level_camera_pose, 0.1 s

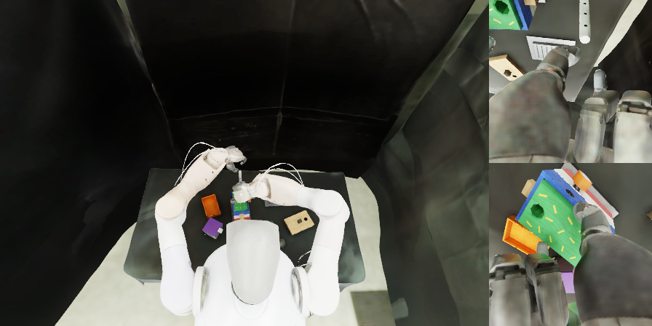R -23 1198 593, -6 87 48, 100 2 9, 58, tips -54 -63 202, -50 -132 201, -22 -78 97, -3 -80 91, 16 -85 80. L -38 1143 742, 8 99 13, 58 -15 80, 31, tips -45 76 196, -43 116 196, -25 78 97, -3 80 93, 15 86 83. Camera 1352, -1 83 56, 100 1 0
R494799398494587548600502509058t500500500i500500500m500500500r500500500l500500500 L491786436508599513558485580031t500500500i500500500m500500500r500500500l500500500

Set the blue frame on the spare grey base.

R492799399494586550599500513061t500499500i500501500 L490786436508599513558485580033i500499500
